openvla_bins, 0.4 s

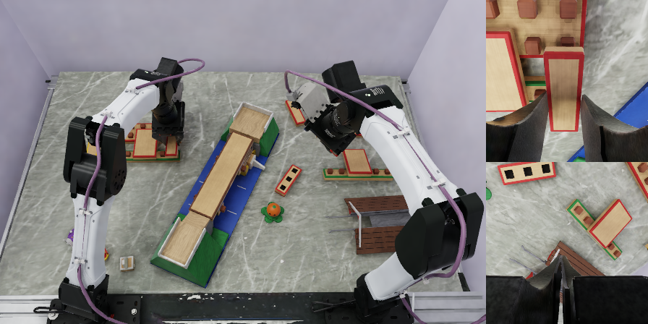R 199 -33 934, -17 17 97, 66 -71 25, 0. L -196 -60 1113, 1 31 95, 100 -2 0, 31. Camera 974, 3 -52 -85

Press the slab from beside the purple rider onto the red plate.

128 128 128 128 128 128 0 133 131 132 128 129 130 0
